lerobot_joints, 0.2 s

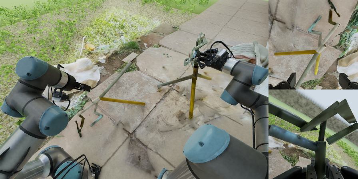R joints 63 -80 94 -159 -24 117, 707 -242 515, 71 66 -23, 67 -55 50, 21. L joints 71 -127 112 -103 -81 -16, 371 361 428, 49 0 -87, 1 100 0, 88. Camera 4 -19 945, 63 15 -76, 23 -97 0
{"right_j1.pos": 63.1, "right_j2.pos": -79.9, "right_j3.pos": 94.0, "right_j4.pos": -159.5, "right_j5.pos": -23.7, "right_j6.pos": 116.6, "right_grip.pos": 24, "left_j1.pos": 71.4, "left_j2.pos": -127.1, "left_j3.pos": 112.0, "left_j4.pos": -102.7, "left_j5.pos": -81.5, "left_j6.pos": -15.7, "left_grip.pos": 100}

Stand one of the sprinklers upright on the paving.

{"right_j1.pos": 62.7, "right_j2.pos": -78.4, "right_j3.pos": 92.4, "right_j4.pos": -158.2, "right_j5.pos": -23.0, "right_j6.pos": 117.3, "right_grip.pos": 0, "left_j1.pos": 71.4, "left_j2.pos": -127.1, "left_j3.pos": 112.0, "left_j4.pos": -102.7, "left_j5.pos": -81.5, "left_j6.pos": -15.7, "left_grip.pos": 100}
